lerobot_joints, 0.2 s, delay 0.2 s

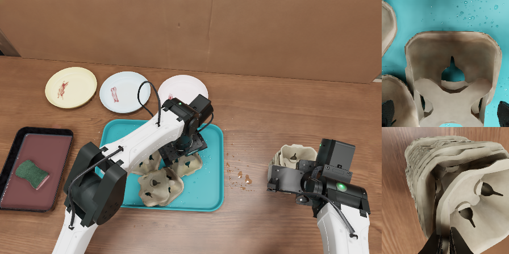R joints -14 73 55 -45 3 -100, 291 -330 164, 43 -16 -89, 90 -3 44, 8. L joints -35 134 112 -69 -1 -67, 374 -7 60, 0 0 -100, 53 -85 0, 86. Camera 51 -42 847, 47 2 -88, 7 -100 2
{"right_j1.pos": -13.9, "right_j2.pos": 72.6, "right_j3.pos": 54.6, "right_j4.pos": -45.2, "right_j5.pos": 2.5, "right_j6.pos": -100.4, "right_grip.pos": 8, "left_j1.pos": -34.6, "left_j2.pos": 133.6, "left_j3.pos": 112.4, "left_j4.pos": -68.6, "left_j5.pos": -0.6, "left_j6.pos": -66.7, "left_grip.pos": 91}

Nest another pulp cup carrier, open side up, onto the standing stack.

{"right_j1.pos": -13.8, "right_j2.pos": 72.0, "right_j3.pos": 52.2, "right_j4.pos": -43.1, "right_j5.pos": 2.7, "right_j6.pos": -100.3, "right_grip.pos": 0, "left_j1.pos": -34.9, "left_j2.pos": 133.9, "left_j3.pos": 109.2, "left_j4.pos": -64.4, "left_j5.pos": -0.8, "left_j6.pos": -67.2, "left_grip.pos": 91}
